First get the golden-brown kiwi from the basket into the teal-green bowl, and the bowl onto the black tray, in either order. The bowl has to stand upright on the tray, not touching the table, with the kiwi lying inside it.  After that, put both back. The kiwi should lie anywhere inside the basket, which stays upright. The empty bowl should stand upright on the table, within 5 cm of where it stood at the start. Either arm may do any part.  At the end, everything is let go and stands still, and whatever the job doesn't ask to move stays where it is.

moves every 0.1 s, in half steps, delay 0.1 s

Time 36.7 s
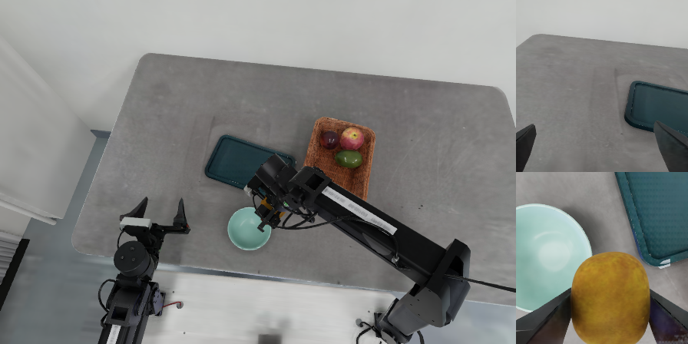C566 R513681307484597516562498579053 L442679310508522597599491494091

R569498541500514498490
R550498528500510500490
R546500526500510500490
R553500530500510500490
R567500541502514498490
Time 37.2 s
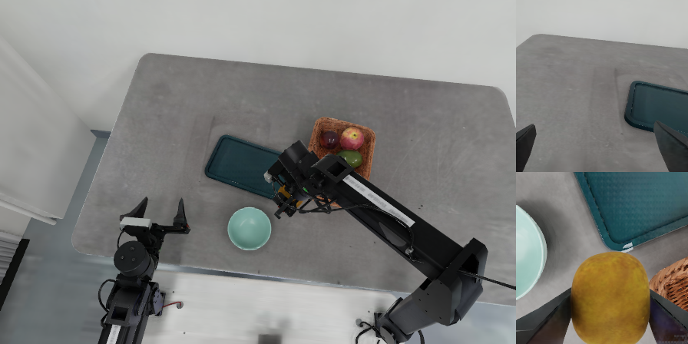C566 R526681314486597517569497572053 L442679310508522597599491494091

R548500528502510500490
R546500526502512500490
R553500532500514500490
R567498541502518498490
R547498530502512498490
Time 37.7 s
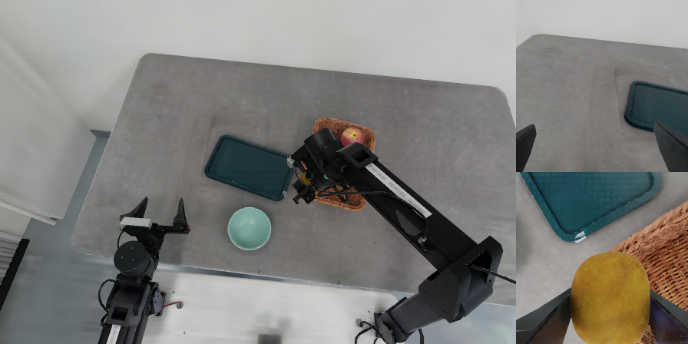C566 R540681323489597519577496564053 L442679310508522597599491494091

R544498529502512498490
R553500534500516500490
R570500543500522498490
R549498530500516500490
R540518523502514498490
